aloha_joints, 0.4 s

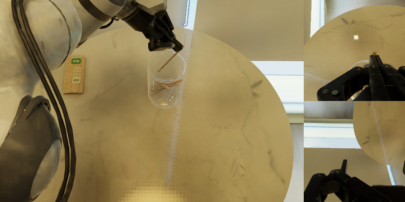R joints -5 -63 -7 -162 -2 126 -10, 342 -362 376, 45 1 -89, -1 100 1, 87. L joints -40 23 23 -101 -58 118 -73, 580 -61 239, -10 -65 -75, -99 13 2, 4. Camera -3 -2 958, 51 0 -86, 0 -100 0
[-0.699, 0.408, 0.395, -1.766, -1.014, 2.052, -1.277, 0.04, -0.080, -1.107, -0.115, -2.819, -0.038, 2.191, -0.172, 1.00]

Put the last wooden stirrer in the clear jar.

[-0.678, 0.484, 0.368, -1.826, -1.104, 2.147, -1.146, 0.00, -0.080, -1.107, -0.115, -2.819, -0.038, 2.191, -0.172, 1.00]
